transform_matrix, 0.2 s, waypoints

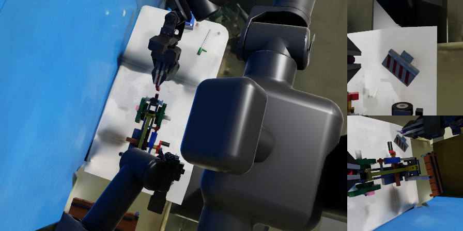R 269 -178 177, 3 77 -63, 99 -11 -9, 8. L 137 67 91, -5 -17 -98, 100 0 -5, 12. Camera 124 99 1150, 6 -18 -98, -95 -32 0
right matrix: 0.133 0.991 0.027 0.269 0.624 -0.105 0.774 -0.178 0.770 -0.086 -0.632 0.177; gripper: 0.008
left matrix: -0.014 0.999 -0.053 0.137 0.986 0.005 -0.167 0.067 -0.167 -0.054 -0.985 0.091; gripper: 0.012

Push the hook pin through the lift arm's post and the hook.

right matrix: 0.089 0.995 -0.047 0.273 0.654 -0.023 0.756 -0.134 0.751 -0.098 -0.653 0.183; gripper: 0.000
left matrix: 0.177 0.984 0.013 0.153 0.979 -0.175 -0.102 0.081 -0.099 0.031 -0.995 0.098; gripper: 0.000
